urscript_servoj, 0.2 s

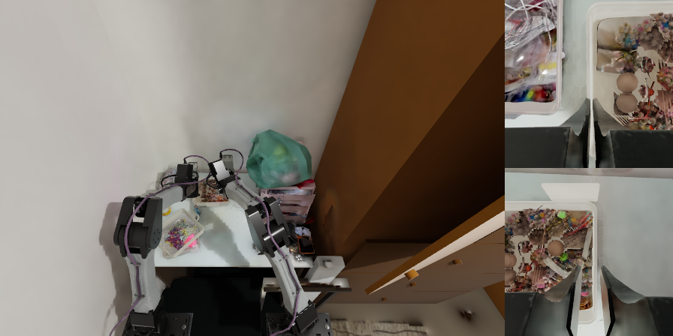R joints 32 134 110 -20 23 20, 539 42 77, 77 2 -64, 3 -100 0, 20. L joints -4 120 80 -6 -5 -5, 520 201 38, 70 3 -72, 4 -100 0, 3. Camera -99 -61 866, 69 -1 -73, 0 -100 2
servoj([0.5585, 2.3451, 1.9257, -0.3414, 0.3995, 0.3486]) # right
rq_move(196) # right
servoj([-0.0727, 2.0881, 1.3895, -0.1034, -0.0808, -0.0831]) # left
rq_move(247) # left

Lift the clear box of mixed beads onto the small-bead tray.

servoj([0.5585, 2.3452, 1.9250, -0.3401, 0.3990, 0.3479]) # right
rq_move(255) # left
